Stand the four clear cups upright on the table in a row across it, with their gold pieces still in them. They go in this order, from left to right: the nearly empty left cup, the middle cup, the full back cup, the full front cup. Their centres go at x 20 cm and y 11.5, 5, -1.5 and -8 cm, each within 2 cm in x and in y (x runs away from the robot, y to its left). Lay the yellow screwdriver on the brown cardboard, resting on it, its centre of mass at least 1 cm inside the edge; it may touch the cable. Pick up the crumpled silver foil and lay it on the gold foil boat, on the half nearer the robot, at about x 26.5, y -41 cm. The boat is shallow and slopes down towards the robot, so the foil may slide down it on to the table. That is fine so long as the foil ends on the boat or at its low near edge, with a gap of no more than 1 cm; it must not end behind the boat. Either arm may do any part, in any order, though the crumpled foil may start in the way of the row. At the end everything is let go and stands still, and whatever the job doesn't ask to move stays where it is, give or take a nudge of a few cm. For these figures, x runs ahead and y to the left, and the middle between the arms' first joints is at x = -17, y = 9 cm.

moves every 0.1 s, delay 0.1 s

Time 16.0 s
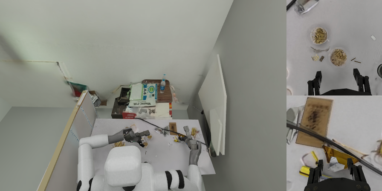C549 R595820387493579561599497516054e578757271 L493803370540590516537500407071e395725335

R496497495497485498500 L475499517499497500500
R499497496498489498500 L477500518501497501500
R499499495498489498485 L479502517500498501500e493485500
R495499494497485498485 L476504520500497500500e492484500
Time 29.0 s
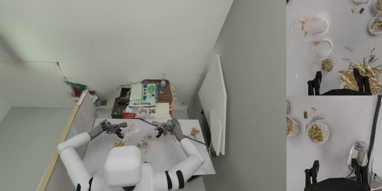C549 R529810392459591511526501597072e586737312 L442806391539591515537500407071e372711323

R491498495501495500500 L492497508
R491498496501496500500 L495499507501498499500
R490498495500496500500 L494501507
R489498494500496500500 L493502507
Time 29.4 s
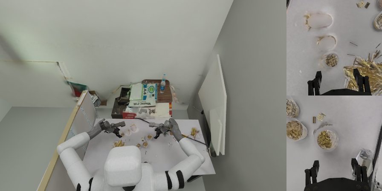C549 R524810390458591508519500598072e586736313 L437807393539591516538500407071e372712323

R490498496500497500500 L495501505
R492499496500497500500e501493505 L496501504
R493499497e502492505 L497501503
R496499498500498500500 L497502503
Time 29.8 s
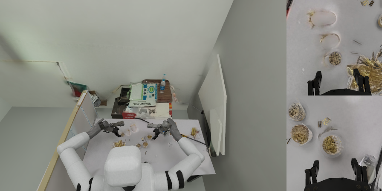C549 R520809388458591506515500599072e586735315 L435808395539590516539500408071e372713323

R494498497500497500500 L497503502
R493498497 L497503502
R495499498 L498501501
R498499499
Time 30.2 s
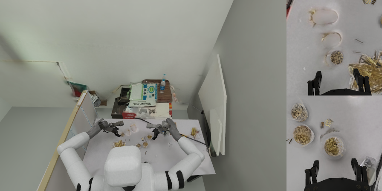C549 R519809387458591505513500599072e586734316 L434809396539590517539500408071e372713323

hold
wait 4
R491509500 L508509502
R484519501 L516518503
R481523500 L521522503
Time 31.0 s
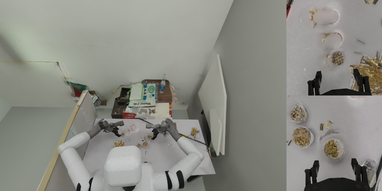C549 R516811388458591506513500599072e584735316 L435811397539590517539500408071e374714324

R482522500 L519521505
R486517500 L514515505
R490512499 L511510504
R496507500 L506504504
